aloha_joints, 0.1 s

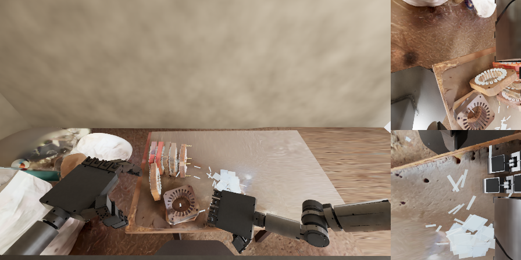R joints 148 -61 -33 83 -98 -30 -45, 258 -143 24, 21 -32 -93, -89 -45 -4, 52, tips -107 -44 148, -127 -95 142, -106 -117 150, -51 -80 42, -34 -101 42. L joints -110 -54 9 127 -112 81 -91, 251 231 228, -8 -12 -99, 91 41 -12, 131, tips -106 20 158, -179 163 137, -155 185 137, -47 84 40, -29 104 40. Torso joints 11. Base. Camera 33 0 758, 72 0 -70, 0 -100 1
[-1.912, -0.948, 0.153, 2.219, -1.962, 1.420, -1.582, 0.78, -0.106, 0.020, 0.158, -0.179, 0.163, 0.137, -0.155, 0.185, 0.137, -0.047, 0.084, 0.040, -0.029, 0.104, 0.040, 2.579, -1.068, -0.582, 1.457, -1.708, -0.516, -0.791, 0.32, -0.107, -0.044, 0.148, -0.127, -0.095, 0.142, -0.106, -0.117, 0.150, -0.051, -0.080, 0.042, -0.034, -0.101, 0.042, 0.011, 0.000, 0.000, 0.000]

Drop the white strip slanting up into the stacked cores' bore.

[-1.913, -0.948, 0.153, 2.219, -1.962, 1.420, -1.582, 0.77, -0.106, 0.020, 0.158, -0.179, 0.163, 0.137, -0.155, 0.185, 0.137, -0.047, 0.084, 0.039, -0.029, 0.104, 0.040, 2.576, -1.068, -0.578, 1.457, -1.708, -0.515, -0.791, 0.31, -0.108, -0.044, 0.148, -0.126, -0.095, 0.142, -0.106, -0.117, 0.150, -0.052, -0.080, 0.042, -0.034, -0.101, 0.043, 0.011, 0.000, 0.000, 0.000]
